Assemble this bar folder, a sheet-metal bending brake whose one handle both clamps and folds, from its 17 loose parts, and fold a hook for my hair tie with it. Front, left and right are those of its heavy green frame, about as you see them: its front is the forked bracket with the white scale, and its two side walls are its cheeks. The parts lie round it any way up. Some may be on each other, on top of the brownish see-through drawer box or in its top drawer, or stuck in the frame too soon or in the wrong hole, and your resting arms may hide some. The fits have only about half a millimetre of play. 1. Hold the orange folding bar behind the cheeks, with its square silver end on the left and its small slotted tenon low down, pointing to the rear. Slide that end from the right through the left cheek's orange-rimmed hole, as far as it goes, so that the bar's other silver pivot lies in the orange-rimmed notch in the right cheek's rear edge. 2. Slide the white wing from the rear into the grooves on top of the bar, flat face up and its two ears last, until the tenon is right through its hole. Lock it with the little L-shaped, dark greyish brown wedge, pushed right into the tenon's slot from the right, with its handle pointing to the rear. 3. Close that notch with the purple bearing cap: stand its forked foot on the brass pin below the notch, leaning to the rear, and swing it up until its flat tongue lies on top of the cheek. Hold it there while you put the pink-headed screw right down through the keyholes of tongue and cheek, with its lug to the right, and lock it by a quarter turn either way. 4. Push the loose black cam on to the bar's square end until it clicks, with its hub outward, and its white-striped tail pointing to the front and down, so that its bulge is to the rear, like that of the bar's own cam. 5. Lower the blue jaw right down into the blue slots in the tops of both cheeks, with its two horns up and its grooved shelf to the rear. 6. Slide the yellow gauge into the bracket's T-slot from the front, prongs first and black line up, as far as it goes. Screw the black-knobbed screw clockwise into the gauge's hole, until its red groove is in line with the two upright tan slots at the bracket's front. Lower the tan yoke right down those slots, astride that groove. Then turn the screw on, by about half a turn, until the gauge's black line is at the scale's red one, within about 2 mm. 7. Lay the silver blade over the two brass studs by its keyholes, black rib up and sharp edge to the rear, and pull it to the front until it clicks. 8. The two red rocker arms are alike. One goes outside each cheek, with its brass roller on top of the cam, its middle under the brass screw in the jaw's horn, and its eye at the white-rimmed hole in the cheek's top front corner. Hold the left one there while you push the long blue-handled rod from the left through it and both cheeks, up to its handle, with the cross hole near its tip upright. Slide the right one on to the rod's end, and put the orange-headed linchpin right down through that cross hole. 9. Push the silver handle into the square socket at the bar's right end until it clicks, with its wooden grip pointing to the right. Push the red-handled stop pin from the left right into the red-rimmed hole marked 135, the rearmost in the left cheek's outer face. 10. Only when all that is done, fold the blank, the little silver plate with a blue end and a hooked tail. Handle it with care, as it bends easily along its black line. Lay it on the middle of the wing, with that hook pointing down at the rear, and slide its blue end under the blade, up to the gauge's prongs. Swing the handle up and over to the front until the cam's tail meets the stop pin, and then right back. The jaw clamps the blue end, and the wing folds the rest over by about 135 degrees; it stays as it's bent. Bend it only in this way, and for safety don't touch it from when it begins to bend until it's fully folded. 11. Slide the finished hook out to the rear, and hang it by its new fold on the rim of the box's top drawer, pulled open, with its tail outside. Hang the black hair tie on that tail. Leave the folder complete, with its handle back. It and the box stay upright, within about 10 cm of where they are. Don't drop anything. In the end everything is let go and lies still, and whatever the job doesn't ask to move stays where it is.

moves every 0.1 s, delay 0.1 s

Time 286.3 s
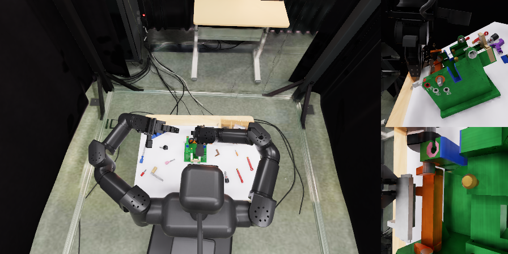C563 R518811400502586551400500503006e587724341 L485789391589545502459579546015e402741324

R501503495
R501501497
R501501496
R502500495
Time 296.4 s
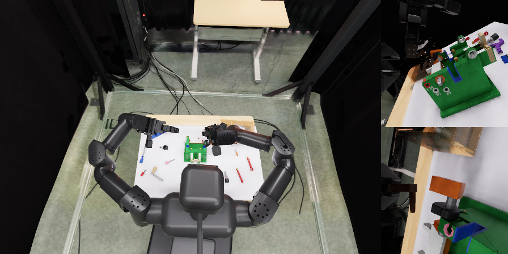C563 R531802401490581558402502481009e607732331 L485789391589545502459579546015e402741324

R496545493488522501492e475533507
R497525494494510500492e488518502
R498506499
hold
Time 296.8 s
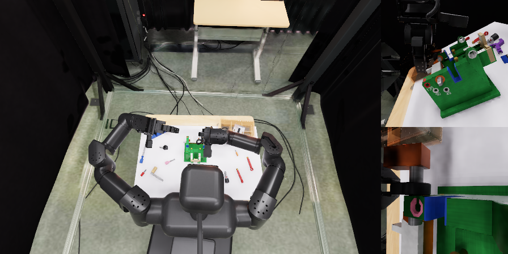C563 R530814399502587550400500504009e600742334 L485789391589545502459579546015e402741324

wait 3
R497501499
R495502498501500500492
R494503497502500500492
R494503495
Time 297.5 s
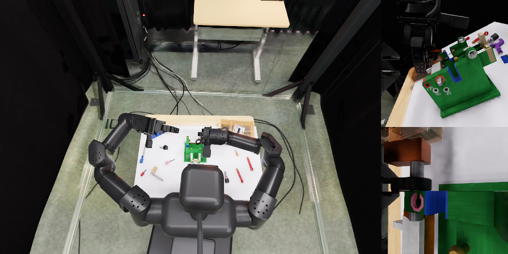C563 R529814400502586552400500505009e599742334 L485789391589545502459579546015e402741324

R496503495
R497502498
R498501499
R496501499
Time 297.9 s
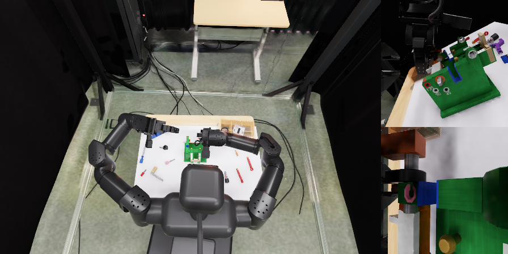C563 R527815399502586552400500504009e599743334 L485789391589545502459579546015e402741324

R495501499
R494502499
R493502499
R491501498
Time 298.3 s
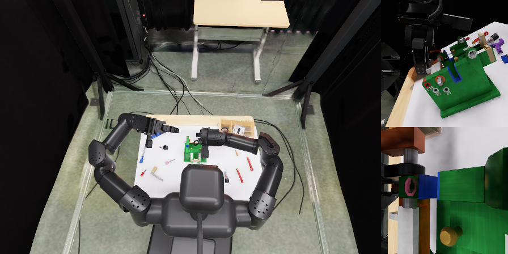C563 R526815399503585552400500505009e597743335 L485789391589545502459579546015e402741324

R500500500500500500492
hold
hold
hold
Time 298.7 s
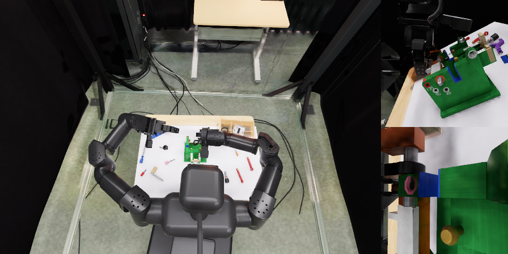C563 R526815399504585552400501505009e597743335 L485789391589545502459579546015e402741324

hold
R500500500
R502500500
R502500498497499501492
R501500496494498502492
R499498499496499501492
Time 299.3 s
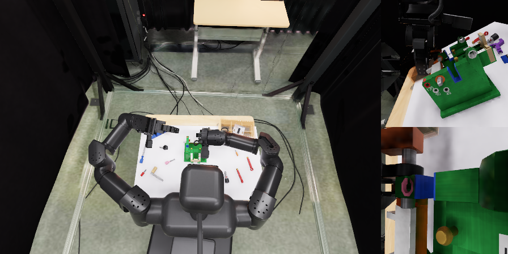C563 R526816398501587549400499504009e597743335 L485789391589545502459579546015e402741324

R496498500
R495500500
R493500500
R491499499
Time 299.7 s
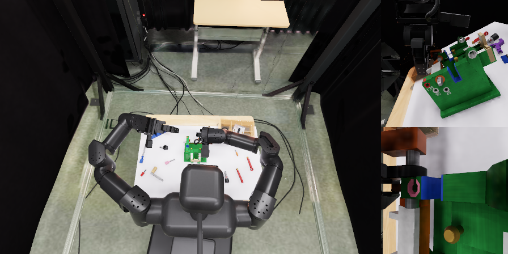C563 R526815399502588547400500504009e597742335 L485789391589545502459579546015e402741324

R490499499
R500500500500500500492
R500500500
hold
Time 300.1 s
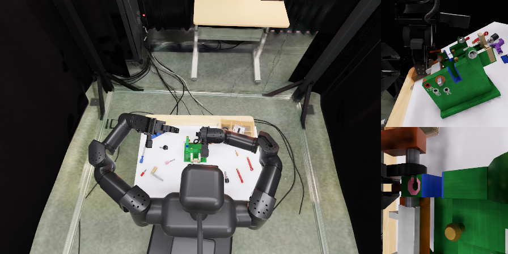C563 R526815399502588547400500504009e596742335 L485789391589545502459579546015e402741324

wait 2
R502499501
R505499501
R506498505
R506497507
R504497507
R502497507
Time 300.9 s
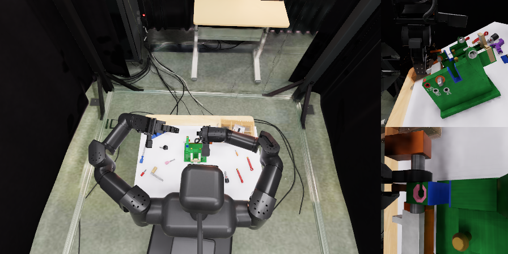C563 R527815400502588547400500504009e597741335 L485789391589545502459579546015e402741324

R501497507
R501497508
R501497507
R501498506
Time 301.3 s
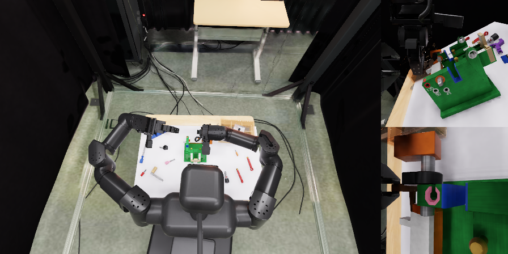C563 R528814402502588547400500504009e596741336 L485789391589545502459579546015e402741324

R500498504
R500499502
hold
hold
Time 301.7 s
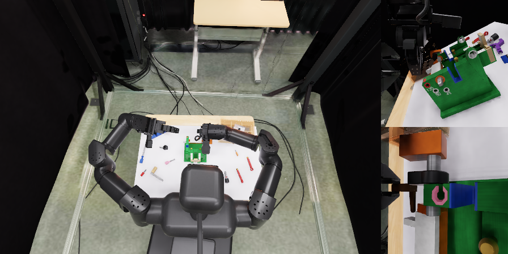C563 R528814403502588547400500504009e595740336 L485789391589545502459579546015e402741324

hold
R500500498
R500500495
R500501495
R501502495499500501492
R501502494
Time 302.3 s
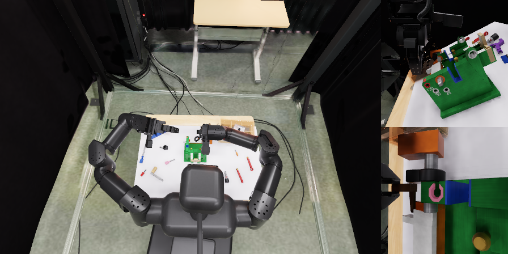C563 R527813402502588547400500504008e596740336 L485789391589545502459579546015e402741324

R501502495
R501503495500499501492
R501503494
R501502495
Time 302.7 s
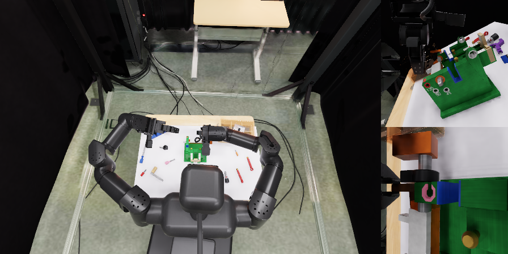C563 R527814400500588547400499503009e597741335 L485789391589545502459579546015e402741324

R500502497
R500502499
R498502499
R495501499
R495501499
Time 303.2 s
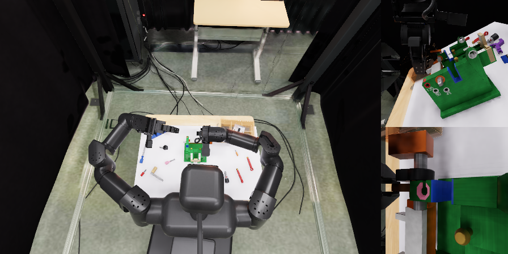C563 R526814400500588547400499503009e597741335 L485789391589545502459579546015e402741324

R494501499
R492501498
R490501497
R500500500500500500492
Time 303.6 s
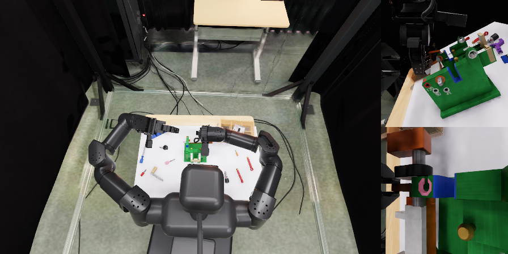C563 R526814400502588547400500504009e596741336 L485789391589545502459579546015e402741324

R500500500
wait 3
R501500500
R502500500
R502501498
